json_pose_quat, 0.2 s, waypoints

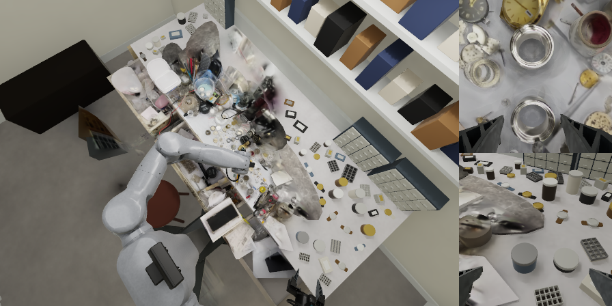R 371 -393 204, 78 32 -54, 40 -92 4, 82. L 478 172 34, 15 14 -98, 69 -73 0, 44. Camera 262 -3 1187, 17 22 -96, 79 -61 0
{"right": {"position": [0.371, -0.393, 0.204], "rotation": [0.081, -0.858, -0.186, -0.472], "gripper": 0.082}, "left": {"position": [0.478, 0.172, 0.034], "rotation": [0.039, -0.924, -0.367, -0.098], "gripper": 0.044}}

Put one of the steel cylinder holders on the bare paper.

{"left": {"position": [0.478, 0.173, 0.033], "gripper": 0.027}}
